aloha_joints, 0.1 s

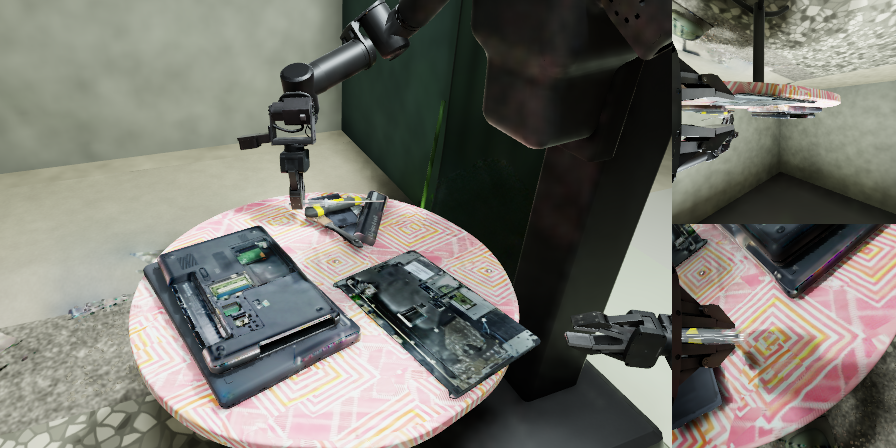R joints -12 -50 28 -88 -130 47 -57, 348 -281 54, 4 26 -96, -45 -86 -25, 17. L joints 16 50 -88 -70 146 -27 -94, 22 273 35, 86 -52 0, 1 0 100, 31. Camera 618 703 636, -29 -79 -54, -94 35 0
[0.279, 0.875, -1.536, -1.226, 2.548, -0.474, -1.648, 0.29, -0.203, -0.875, 0.480, -1.530, -2.263, 0.815, -1.002, 0.16]

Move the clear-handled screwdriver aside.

[0.279, 0.875, -1.536, -1.226, 2.548, -0.474, -1.648, 0.28, -0.199, -0.858, 0.458, -1.580, -2.332, 0.695, -1.129, 0.04]
